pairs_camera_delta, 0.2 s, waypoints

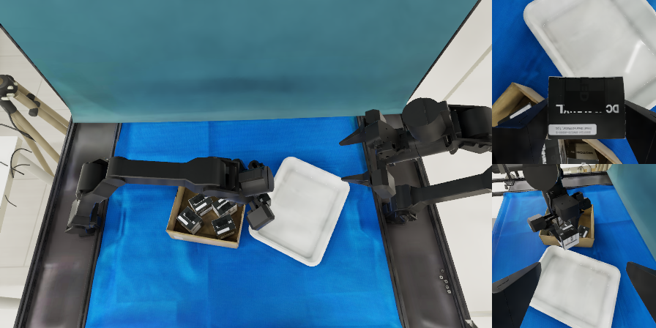R 222 -8 694, -78 22 59, 9 -89 45, 86. L 31 90 855, 42 21 88, 46 79 -41, 57. Camera 940, -1 -45 -89

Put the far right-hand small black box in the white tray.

L: position x=+36 y=+20 z=+2 rotation rx=+1.1 ry=+7.9 rz=+14.7 grip=-4
